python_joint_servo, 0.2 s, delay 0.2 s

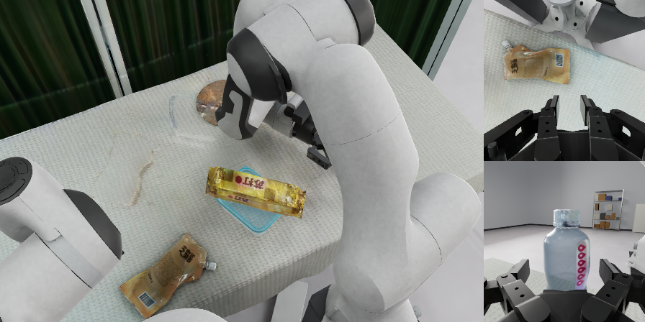R joints 11 44 -16 -118 -27 77 116, 268 -420 101, -89 -45 0, -45 89 0, 85. L joints 21 -66 -42 -175 -47 111 136, 245 176 194, 3 -9 -100, -31 95 -9, 27. Camera -141 101 981, 49 -26 -83, -48 -88 0
right.servo_j([0.200, 0.764, -0.275, -2.052, -0.472, 1.347, 2.031])
right.gripper.move(0.085)
left.servo_j([0.362, -1.144, -0.741, -3.061, -0.813, 1.938, 2.376])
left.gripper.move(0.027)

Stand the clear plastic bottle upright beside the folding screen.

right.servo_j([0.214, 0.826, -0.243, -1.864, -0.440, 1.215, 1.997])
